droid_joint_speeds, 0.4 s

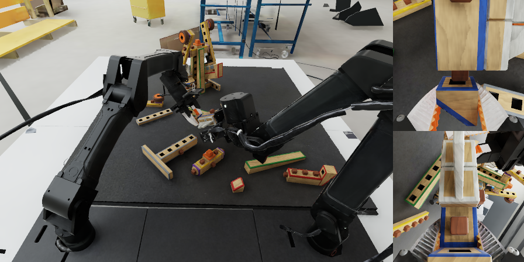R joints 50 89 29 34 34 -98, 336 -74 155, 92 14 -36, 27 44 86, 31. L joints -19 155 143 -91 44 107, 399 10 96, -40 -59 -70, -84 54 3, 31. Camera -218 11 557, 77 0 -64, 1 -100 1

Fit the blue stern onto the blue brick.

[0.00, 0.00, 0.00, 0.00, 0.00, 0.00, 0.78, -0.02, -0.02, -0.01, -0.02, 0.06, 0.02, 0.78]
